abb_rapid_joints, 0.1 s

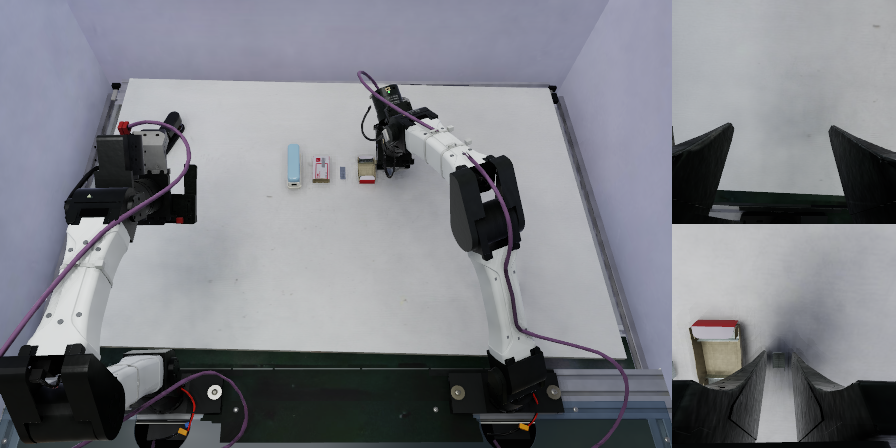R joints 21 138 113 -39 9 18, 511 -125 17, 48 1 -88, 2 -100 0, 25. L joints 1 67 60 -43 1 1, 294 315 175, 64 1 -77, 1 -100 0, 94. Camera -175 12 948, 49 -1 -87, 0 -100 1
T_ROB_R: MoveAbsJ [21.5,137.6,113.1,-38.5,8.9,18.2], vmax, fine, tool0;
T_ROB_R: g_MoveTo 25.4;
T_ROB_L: MoveAbsJ [1.3,67.0,59.5,-43.1,1.5,0.5], vmax, fine, tool0;
T_ROB_L: g_MoveTo 94.1;

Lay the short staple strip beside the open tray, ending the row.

T_ROB_R: MoveAbsJ [21.5,133.5,111.7,-38.0,9.0,18.3], vmax, fine, tool0;
T_ROB_R: g_MoveTo 26.2;
